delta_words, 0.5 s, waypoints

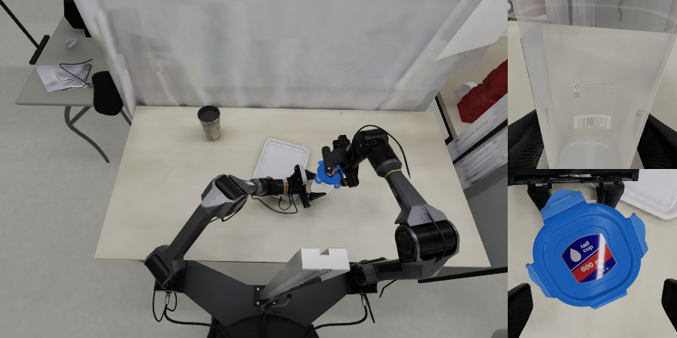R 286 769 400, -5 99 16, -10 -17 98, 99. L 256 915 399, 98 19 12, 12 -1 -99, 65. Camera 969, 1 89 46, 100 -1 0

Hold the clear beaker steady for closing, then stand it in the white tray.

R left 19 down 3 near 5 tipnear 5 cw 19 tipleft 18 open 1 L right 0 tipaway 0 close 13
